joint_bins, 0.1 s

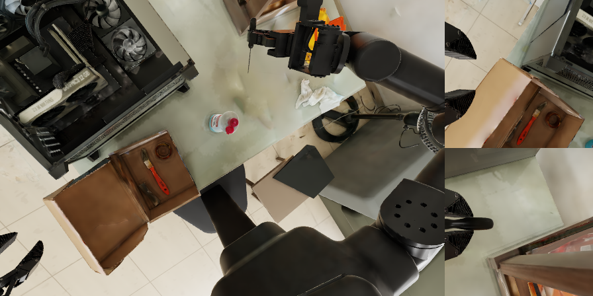R joints -35 -80 47 -120 -130 20 -51, 464 -318 232, 52 6 -85, -28 -93 -24, 17. L joints -87 110 -79 -139 35 56 -63, 289 408 325, 16 -25 -96, -85 -53 0, 42. Camera 361 21 870, -20 -15 -97, -48 -85 24

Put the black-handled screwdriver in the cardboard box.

108 113 143 113 140 133 149 6 128 128 128 128 128 128 128 102
